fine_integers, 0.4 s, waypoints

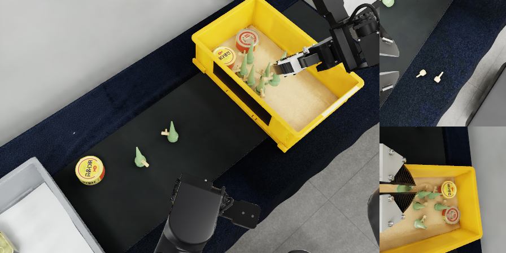R 520 -357 194, 55 5 -84, -8 -99 -11, 13. L 400 45 113, 21 -7 -98, -53 83 -17, 25. Camera 172 233 1117, 35 -29 -89, -64 -77 0
52027,-35666,19376,-29285,1681,-8646,1279,39961,4459,11280,-8362,28307,-1845,2475

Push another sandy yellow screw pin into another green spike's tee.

52681,-42706,13376,-30034,3463,-9368,0,39003,3304,8280,-13240,26186,986,2456
